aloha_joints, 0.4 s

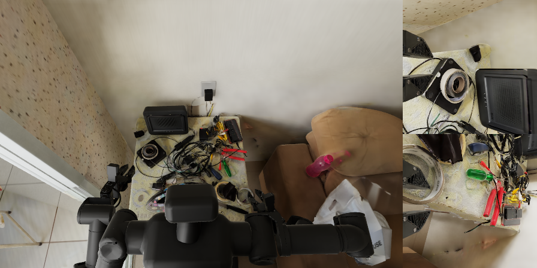R joints 7 -96 71 -127 -52 -32 -30, 271 -303 37, 74 30 -60, 37 -93 0, 33. L joints 35 19 33 -152 31 63 -11, 357 338 125, 80 -11 -59, -14 -99 0, 26. Camera -87 -43 1302, 48 2 -87, 3 -100 0
[0.616, 0.339, 0.570, -2.650, 0.540, 1.097, -0.193, 0.24, 0.129, -1.677, 1.233, -2.211, -0.902, -0.555, -0.532, 0.31]

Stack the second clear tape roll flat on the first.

[0.616, 0.339, 0.570, -2.650, 0.540, 1.097, -0.193, 0.25, 0.122, -1.640, 1.223, -2.179, -0.900, -0.541, -0.524, 0.32]
